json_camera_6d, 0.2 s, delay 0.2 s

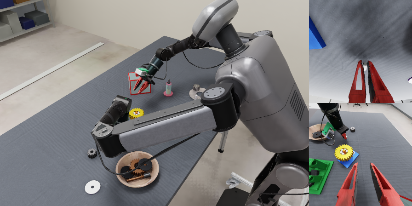R -86 -71 1290, -60 80 -6, -72 -50 48, 29. L -170 185 1168, -15 79 60, 9 62 -78, 9. Camera 906, 0 -78 -63
{"right": {"position": [-0.086, -0.071, 1.290], "rotation": [-0.354, -0.335, -0.873, -0.718, -0.501, 0.483], "gripper": 0.029}, "left": {"position": [-0.170, 0.185, 1.168], "rotation": [0.985, 0.063, 0.159, 0.087, 0.616, -0.783], "gripper": 0.009}}

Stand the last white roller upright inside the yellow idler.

{"right": {"position": [-0.086, -0.071, 1.290], "rotation": [-0.355, -0.336, -0.872, -0.718, -0.500, 0.485], "gripper": 0.030}, "left": {"position": [-0.144, 0.158, 1.176], "rotation": [0.983, -0.185, 0.006, 0.129, 0.661, -0.740], "gripper": 0.000}}
